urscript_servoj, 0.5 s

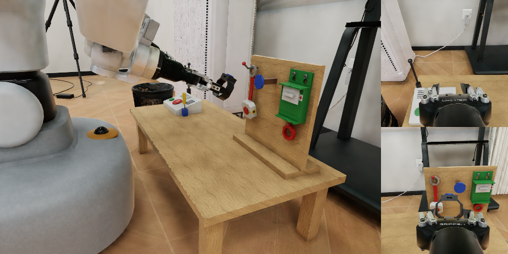R joints 8 41 -92 124 75 28 82, 496 -176 417, 93 -7 -36, -9 -100 -2, 66. L joints -34 -34 104 -121 -107 -18 -55, 537 227 408, 82 2 -58, 3 -100 0, 54. Camera 162 -740 559, 37 85 -36, 92 -40 0
servoj([0.1389, 0.7128, -1.6077, 2.1712, 1.3044, 0.4819, 1.4263]) # right
rq_move(90) # right
servoj([-0.5856, -0.6018, 1.8236, -2.1202, -1.8590, -0.3093, -0.9679]) # left
rq_move(120) # left

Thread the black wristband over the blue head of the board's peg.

servoj([-0.1328, 0.6860, -1.4963, 1.8870, 0.7036, 0.6289, 1.4751]) # right
rq_move(118) # right
rq_move(118) # left
